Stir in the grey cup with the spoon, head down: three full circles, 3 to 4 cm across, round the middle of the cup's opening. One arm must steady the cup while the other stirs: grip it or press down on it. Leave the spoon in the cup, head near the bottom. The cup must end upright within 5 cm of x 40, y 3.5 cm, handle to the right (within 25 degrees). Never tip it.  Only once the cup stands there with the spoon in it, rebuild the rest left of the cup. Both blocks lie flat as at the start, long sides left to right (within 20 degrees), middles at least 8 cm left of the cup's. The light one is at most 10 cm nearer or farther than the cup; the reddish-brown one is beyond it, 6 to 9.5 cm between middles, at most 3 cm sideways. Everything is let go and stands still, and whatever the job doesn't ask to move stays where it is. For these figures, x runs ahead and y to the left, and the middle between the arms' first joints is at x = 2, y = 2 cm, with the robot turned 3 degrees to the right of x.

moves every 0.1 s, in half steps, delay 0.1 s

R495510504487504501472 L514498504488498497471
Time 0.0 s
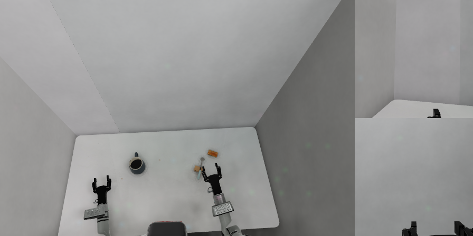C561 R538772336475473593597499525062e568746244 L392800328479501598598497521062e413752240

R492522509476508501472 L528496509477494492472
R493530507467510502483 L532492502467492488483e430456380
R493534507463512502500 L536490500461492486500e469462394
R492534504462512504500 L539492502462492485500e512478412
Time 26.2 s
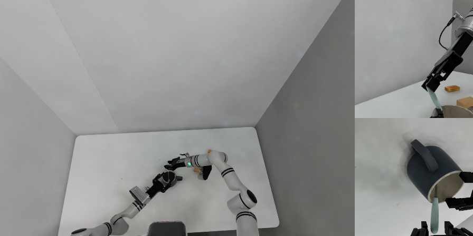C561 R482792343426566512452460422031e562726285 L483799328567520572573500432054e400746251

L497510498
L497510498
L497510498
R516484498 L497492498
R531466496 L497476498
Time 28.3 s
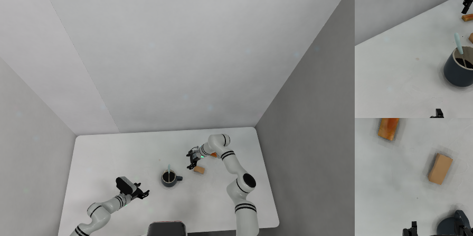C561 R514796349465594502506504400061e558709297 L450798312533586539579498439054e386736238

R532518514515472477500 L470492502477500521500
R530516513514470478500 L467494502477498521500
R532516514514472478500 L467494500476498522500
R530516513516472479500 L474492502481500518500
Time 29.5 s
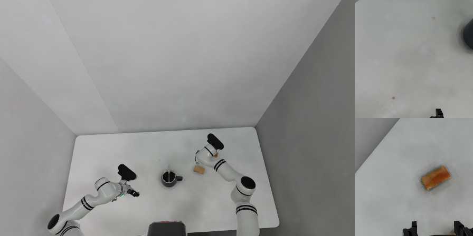C561 R535807356506596526569515429061e561714294 L438798310510599514581500441054e386730264

R534516513514472478500 L505498503
R534516513514472478500
R533516512513474480500
R519510508509484487500
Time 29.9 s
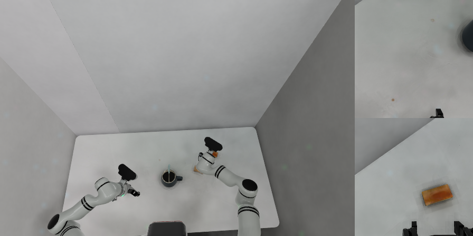C561 R541810358514592536582510443061e564716292 L439798311510598514581500441054e386730264

R516508505507486490500
R514508507509484489500
R518510505508486488500
R516508505505488492500
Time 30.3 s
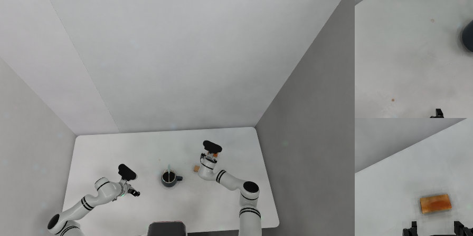C561 R545812360518588543588505453061e566718290 L439797311510598514581500441054e386730264

R507504504503492495500
R508504503503494495500
R509504504504492493500
R511506502504490493500
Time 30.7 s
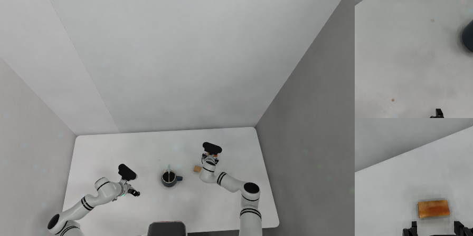C561 R547813361519586547591502459061e567719289 L439797311510598514581500441054e386730264

R509506504504490493500
R506504502502496497500
hold
hold
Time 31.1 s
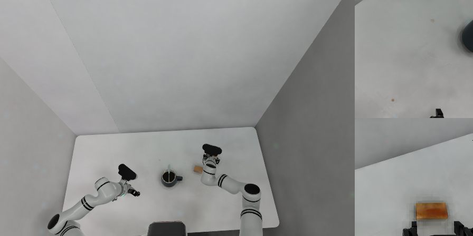C561 R549814361520584550593500463061e568719288 L439797311510598514581500441054e386730264

hold
R505502515500498500500
R510504528
R510506533
R505508529
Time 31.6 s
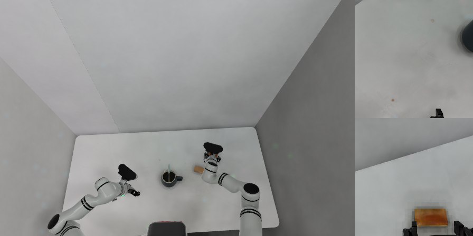C561 R551815365520584550593499464061e567719289 L439797311510598514581500441054e386730264

R502506523502498501500
R498502513
R497506505
R496512502
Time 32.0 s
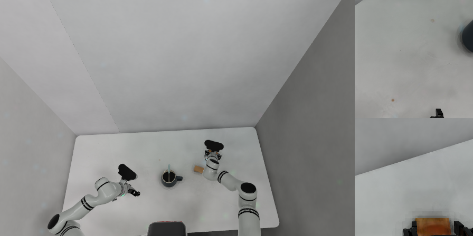C561 R552817368519584551594500465061e564720289 L439797311510598514581500441054e386730264

R496514502
R496512502
R497516498
R496512499
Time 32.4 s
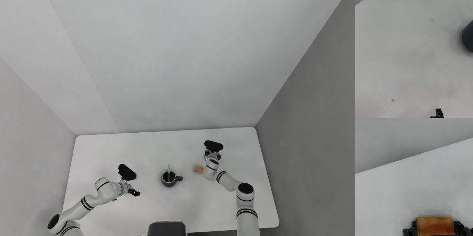C561 R552819369519584551594500465061e562721289 L439797311510598514581500441054e386730264

R496506499
R496500499
hold
hold
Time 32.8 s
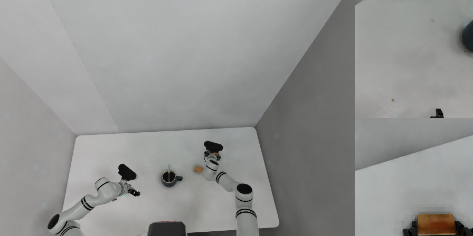C561 R551821369519584551594500465061e561722289 L439797311510598514581500441054e386730264

hold
hold
R501500503500500500485
R499500502500500500485
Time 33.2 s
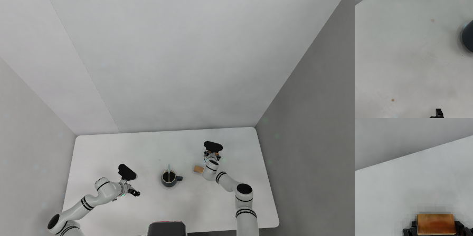C561 R552820369519584551594500465059e561722289 L439797311510598514581500441054e386730264

R497500501500500500489
R496500499500500500489
R498500499500500500489
R498482496
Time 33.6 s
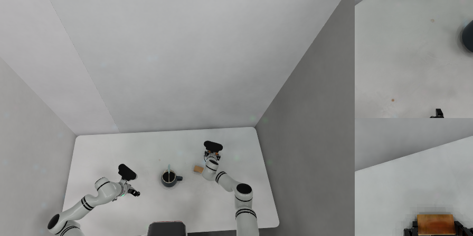C561 R551820369519584551594500465058e563721289 L439797311510598514581500441054e386730264

R499464494500498500490
R498458474501488498490
R491462451501482498490
R492470447498480499490
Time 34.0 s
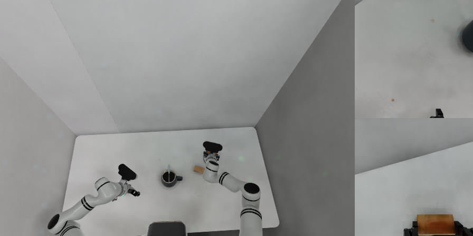C561 R548813363514584552596501473058e571718288 L439797311510598514581500441054e386730264

R492472447500480500490
R490472443501478498490
R486476438499476497490
R480478439500476500490
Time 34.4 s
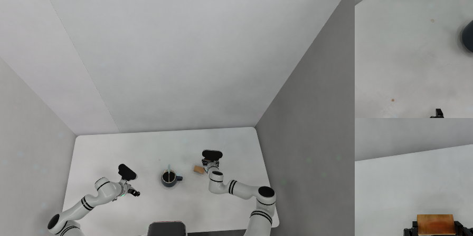C561 R544808353507584554599501487058e581715284 L439797311510598514581500441054e386730264

R477480440500476500490
R476482441501478498490
R471486445501476498490
R464490443500476500490
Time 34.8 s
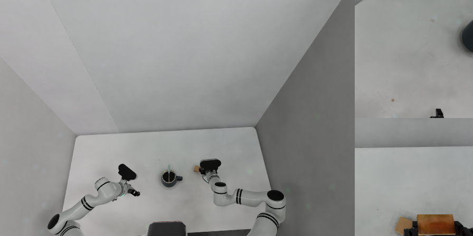C561 R538804340497584554600500505059e588713280 L439797311510598514581500441054e386730264

R466490446500476500490
R459494449500476500490
R455498451500476500490
R450500448500476500490
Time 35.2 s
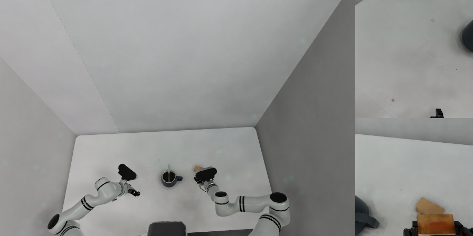C561 R530802329487584553597500523059e590713278 L439797311510598514581500441054e386730264

R448502452500476500490
R444504454500476500490
R445504457500476500490
R440506460500476500490
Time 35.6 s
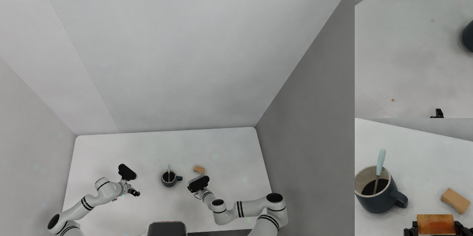C561 R517803318477584549591500542059e587716279 L439797311510598514581500441054e386730264

R438510464500476500490
R438512467500476500490
R438516471500474500490
R435518474501474503490
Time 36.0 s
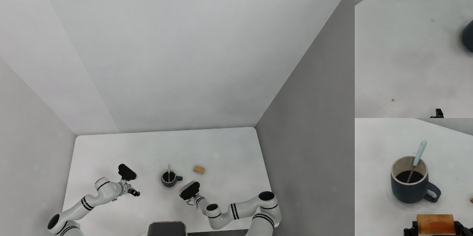C561 R505806311469584544582500557059e581719281 L439797311510598514581500441054e386730264

R434520476501476503490
R435522479500476500490e454506522
R432524479500476500490e449504526
R431524481500474500490
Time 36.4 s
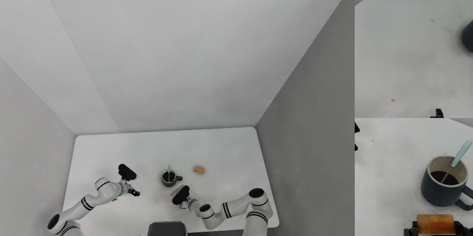C561 R494810307462584539572500569059e574721284 L439797311510598514581500441054e386730264

R437532480500476500490
R440540482500478500490
R461530486499486502490
R480522494
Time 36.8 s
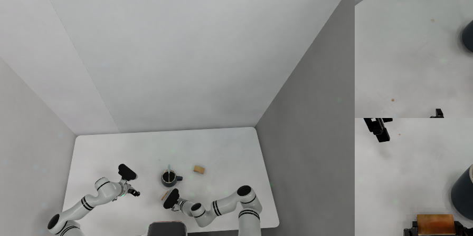C561 R482816304457584533560500580059e565722287 L439797311510598514581500441054e386730264

R496526499
R499518497
R499506497
R498502499500500500514
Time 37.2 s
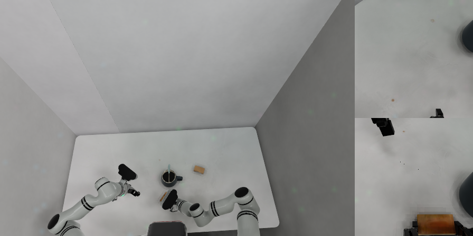C561 R480820303456584532559500581059e564724286 L439797311510598514581500441054e386730264

hold
hold
hold
hold
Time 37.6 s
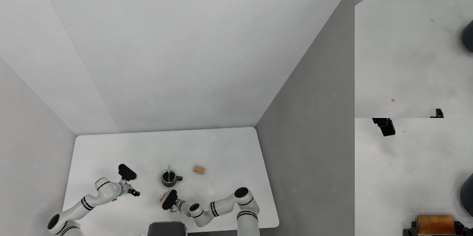C561 R480820303456584532559501581061e564724286 L439797311510598514581500441054e386730264

hold
R505480496
R509458494
R526446498 L516504494
R542444501 L531510489
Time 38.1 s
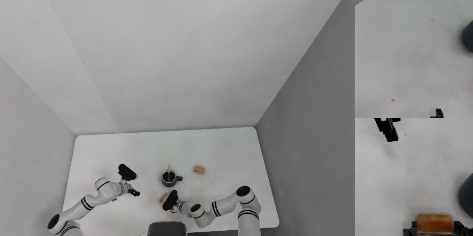C561 R481815302455584532559501581061e566722287 L439798311510598514581500441054e387731264

R543456504 L533510486
R546476521499496494493 L541512484
R556490535496492492493e525428528 L554518480
R565492547497492491495 L565518478
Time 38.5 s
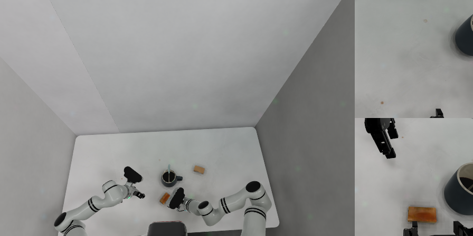C561 R492808304457586529556501583055e573712291 L448801307510598514581500442054e392734266

R541494532499496494500 L542510487
R536496533499496494500 L542510487
R545502537496492492500 L550516482
R558500557497492491500 L564518475
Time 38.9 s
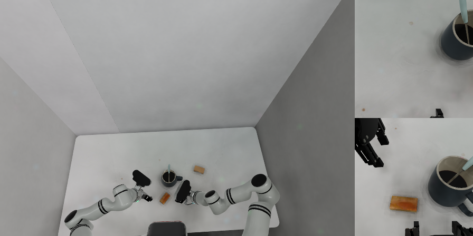C561 R500808309459588525552500585054e575701294 L456803305510598515581500442054e398738268

R535496537499494494500 L540510486
R532496535499494494500 L540510486
R542500537494492494500 L547518483
R555498558498492492500 L560518477
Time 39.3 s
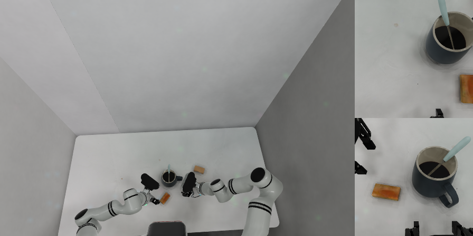C561 R509809317463591520547500588054e572690297 L466807301510598515581500442054e406742269

R530494539501494496500 L539510488
R529496533498494496500 L525506490e515496517
R541500539494492494500 L520508492e513492520
R550498555497490491500 L522506493
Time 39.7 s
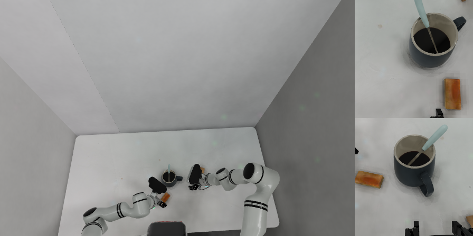C561 R521809327468593516543499590054e563682300 L474809298510598514581500441054e412743270

R522496531498492496500 L515504495
R521498526498492496500e484504502 L507502497
R530502527496492495500
R536502533498490492500 Le496488517
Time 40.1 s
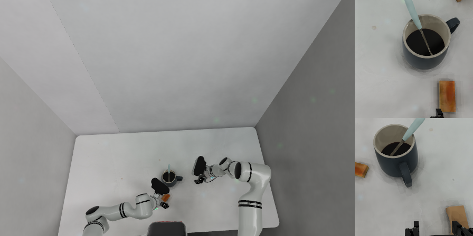C561 R529809334471595513538499592054e557682302 L476810297511598514581500441054e413743272

R523500523498494496500 Le496486521
R517500518499494497500 L498498503
R512500510
R508502505497498498500
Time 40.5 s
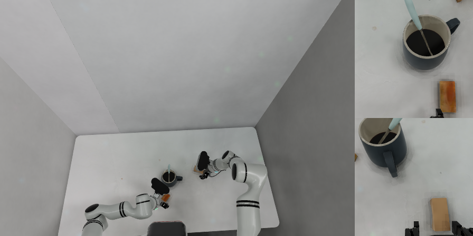C561 R533809338473596511535499594054e555684302 L476810298510598515581500441054e413742273

R509502508
R511502509498498499500
R510500507 Le497488515
R510500507499498497500 Le496488517
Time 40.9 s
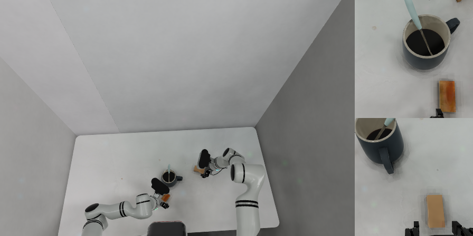C561 R535809340474596509534500594054e554686302 L476810297510598514581500441054e412741274

R509502508
R504500505
hold
hold
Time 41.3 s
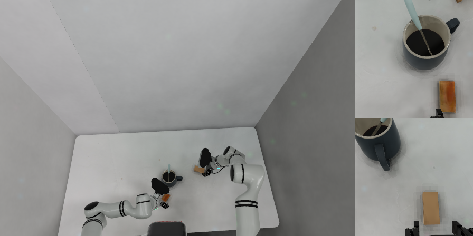C561 R537809341476597509533499594054e554687302 L476809298510598515581500441054e412740275

hold
hold
hold
hold
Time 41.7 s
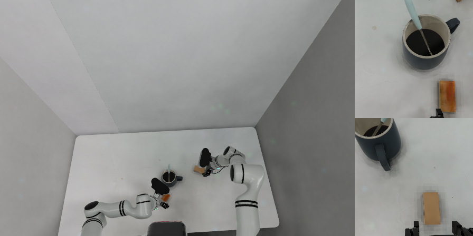C561 R536809341475597509533500594054e553688302 L476810297510598514581500441054e412740276

R485504505498498499500 L503510509
R469506511 L510518518499504502500
R462518511 L515528524
R467528510 L520532525499504497500
R479536503 L513532516
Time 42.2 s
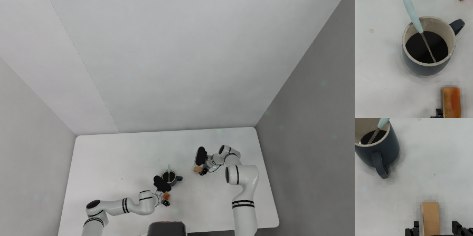C561 R531812344476597509533500594054e550692301 L478815302510599514579500439054e414740277

R487538498 L508532510e504496508
R492534497 L505528503e504496508
R492532497 L502520504
R495518497499498502460 L501512503502502501460
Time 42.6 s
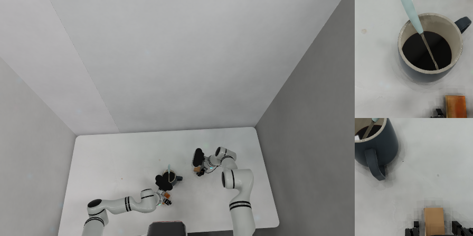C561 R529819344476597508533500595054e549700300 L479821303511599513579500439054e414739278

R498506496499498502460 L502504501500502500460
R500500500500498500472 L503500499500500500472
R499500502500500500486 L501500498500500500486
R498500499500500500486 L500500500500500500486
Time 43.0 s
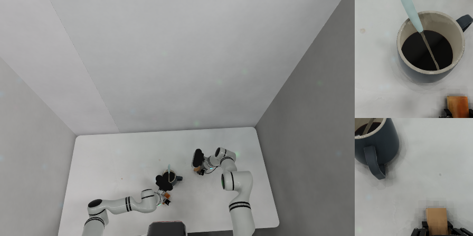C561 R529820344475597508532501595028e549703299 L479821303511599513579500438029e415740278

R498500499500500500486 L500500500500500500486
L496480502500502500490
L491462503500506500490
L469468511500520500490
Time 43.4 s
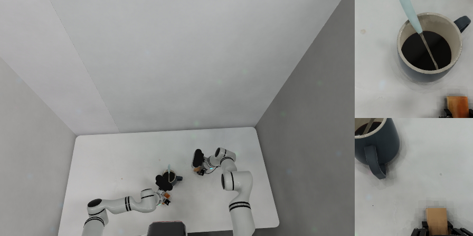C561 R529820343475597507532501595028e549703299 L479818303511598513577500436029e412738279

L447482515502534501490
L437492526502534501490
L443498529500534500490
L447502537500532500490
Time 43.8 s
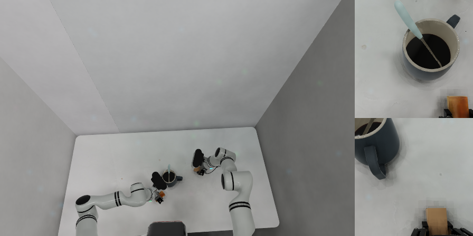C561 R529820343475597507532501595028e549703299 L470816306514598510559500419029e404732281

L451500545500532500490
L462498551500534500490
L469498554500532500490
R500488500 L483496558500532500490
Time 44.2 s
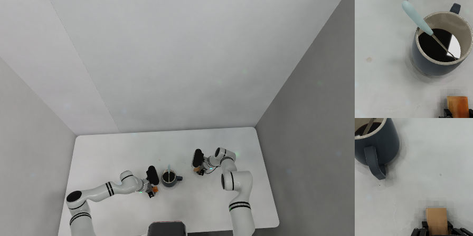C561 R529820343475597507532501595028e549702300 L461816314516599506535500406029e399725284

R501476498 L492496559500534500490
R498462484502498501490 L502504559501534498490
R496454469502496501490 L505514554499530497490
R494460451500496500490 L509522530499516497490
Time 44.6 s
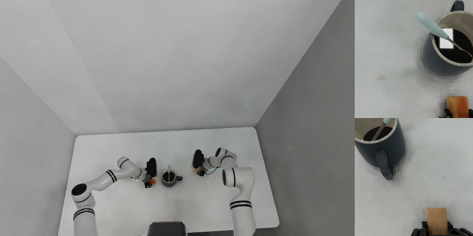C561 R528815340475597507530501595028e549694301 L458817326516599502508500400029e405721290

R493468445503496499490 L511524509
R494480458e524458499 L508518498498502499490
R483484465500496500490e516470498 L503508499
R471486457501492498490 L506500499
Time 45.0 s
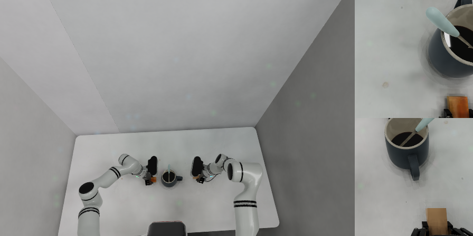C561 R526810330475597506527501596028e551681302 L458821329517599500504500400029e410723291

R471490460
R463494473502494501490 L503500499500500500517
R449496476502494501490 L503500499500500500517
R453498474 L503500499500500500512
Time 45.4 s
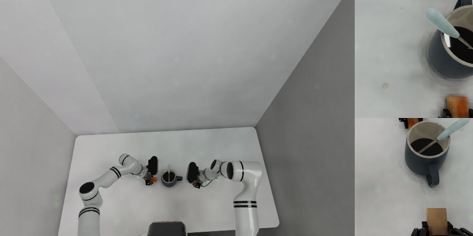C561 R519808322475597506523500597028e549678302 L459821329517599500504500400037e411723292

R453500476500494500490
R445500474500494500490
R452500475
R453502476500494500490 L496480499
